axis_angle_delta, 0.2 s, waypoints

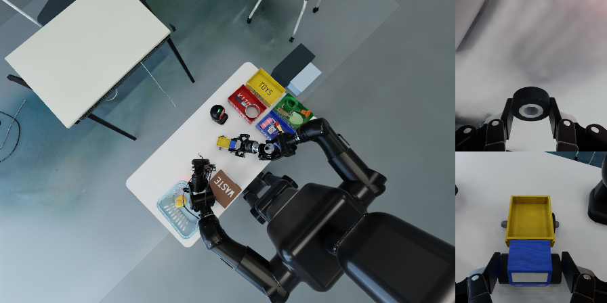R 458 -57 67, 66 39 -64, 51 -86 1, 71. L 493 153 57, 24 -24 -94, 72 70 1, 41. Camera 385 66 1047, 7 -7 -100, -71 -71 0

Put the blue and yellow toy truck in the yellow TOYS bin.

right position: 0.1 0.1 -0.6; rotation: 0.31 0.36 -0.88 0.7; gripper: 3.1
left position: 0.0 0.1 0.0; rotation: -0.79 0.61 0.10 0.6; gripper: 0.0
